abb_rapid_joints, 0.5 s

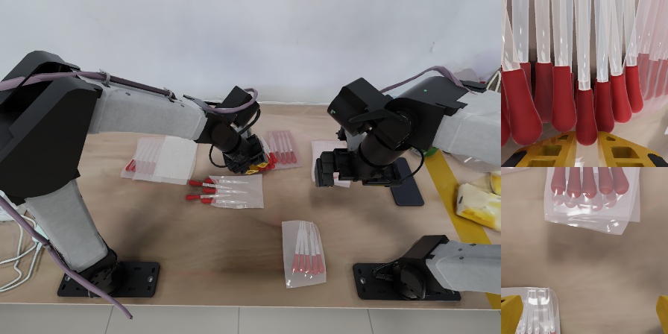R joints 36 70 53 -65 6 36, 182 -198 116, 17 0 -99, 0 -100 0, 93. L joints -43 108 64 -20 16 -62, 277 -8 33, 12 -48 -87, 23 -84 50, 13. Camera -79 1 562, 55 2 -83, 1 -100 -2
T_ROB_R: MoveAbsJ [36.2,69.7,52.7,-65.4,6.1,35.8], vmax, fine, tool0;
T_ROB_R: g_MoveTo 92.8;
T_ROB_L: MoveAbsJ [-42.7,107.6,63.5,-20.4,16.1,-61.6], vmax, fine, tool0;
T_ROB_L: g_MoveTo 13.1;

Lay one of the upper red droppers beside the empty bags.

T_ROB_R: g_MoveTo 94.0;
T_ROB_L: MoveAbsJ [-42.5,103.2,63.7,-21.2,15.9,-61.2], vmax, fine, tool0;
T_ROB_L: g_MoveTo 9.5;
